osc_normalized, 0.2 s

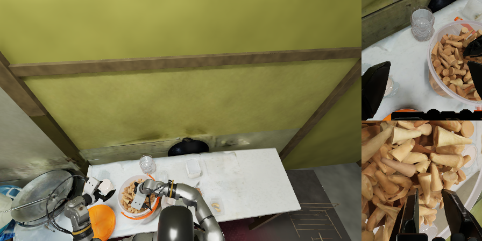R 244 216 192, 16 49 -86, 24 82 52, 25. L 235 342 289, 70 -41 -58, -49 -87 3, 82. Camera -81 0 1132, 66 -1 -75, -1 -100 1

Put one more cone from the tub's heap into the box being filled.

[0.000, 0.000, 0.000, 0.004, -0.002, 0.009, 0.42, 0.000, 0.000, 0.000, 0.000, 0.000, 0.000, -1.00]
